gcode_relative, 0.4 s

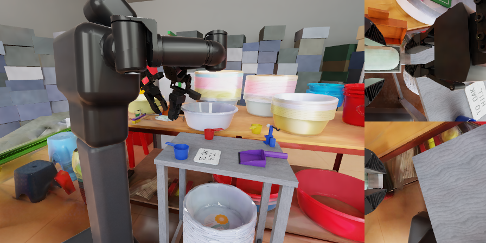R 383 24 98, -4 26 -97, -98 -18 0, 24. L 359 89 131, 19 -49 -85, -98 -18 -12, 51. Camera -275 -706 360, 68 68 -28, 71 -71 0

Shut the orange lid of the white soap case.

T1 G91 G1 X0.0 Y0.0 Z0.0 A0.0 B0.0 C0.0 S0.0
T2 G91 G1 X-4.7 Y-0.3 Z21.9 A0.0 B0.0 C0.0 S52.6
